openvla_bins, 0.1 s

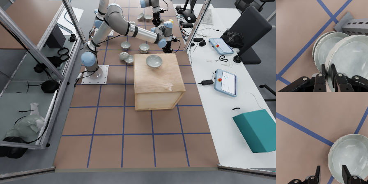R 312 -390 1256, 14 68 72, 50 57 -65, 39. L 231 -771 1405, 20 64 74, 70 44 -56, 12. Camera 997, 2 -48 -88

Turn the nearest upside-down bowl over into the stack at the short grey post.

129 130 130 128 128 128 114 128 129 131 128 128 128 0
